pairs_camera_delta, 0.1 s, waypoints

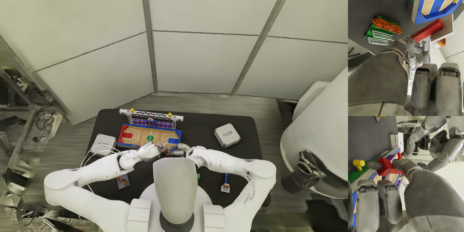R -39 222 1230, -92 32 22, -20 12 -97, 11, tips -45 -81 193, -43 -99 194, -28 -73 99, -8 -77 94, 10 -84 84. L -74 203 1196, 42 3 91, 62 -74 -26, 25, tips -49 76 193, -47 108 191, -28 77 99, -7 79 94, 11 85 83. Camera 1320, 2 -54 -84

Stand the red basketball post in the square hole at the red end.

R: position x=+0 y=+1 z=+0 rotation rx=+0.3 ry=+0.0 rz=-0.2 grip=-11 thumb thumb_x=+0 thumb_y=+0 thumb_z=+0 ring ring_x=+0 ring_y=+0 ring_z=+0 | L: position x=+0 y=+1 z=+1 rotation rx=-0.4 ry=-0.3 rz=-0.2 grip=+2 thumb thumb_x=+0 thumb_y=+0 thumb_z=+0 index index_x=+0 index_y=+0 index_z=+0 middle middle_x=+0 middle_y=+0 middle_z=+0 ring ring_x=+0 ring_y=+0 ring_z=+0
